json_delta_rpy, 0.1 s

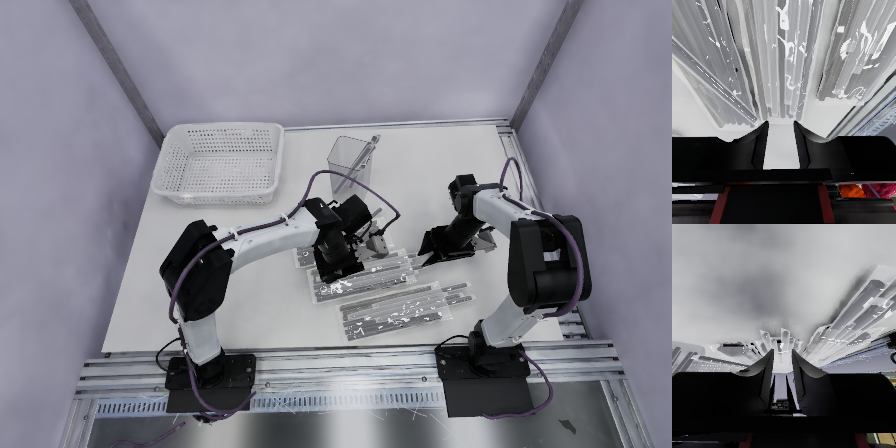R 246 -212 55, -4 24 -97, -98 -20 -1, 26. L 208 30 76, 5 -16 -99, -98 -21 -1, 40. Camera -186 -9 937, 52 2 -85, -3 -100 -4

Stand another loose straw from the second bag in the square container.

{"right": {"position": {"x": 0.4, "y": 0.1, "z": 0.2}, "grip": 0.32}, "left": {"rotation": {"roll": -0.1, "pitch": -0.2, "yaw": 0.0}}}
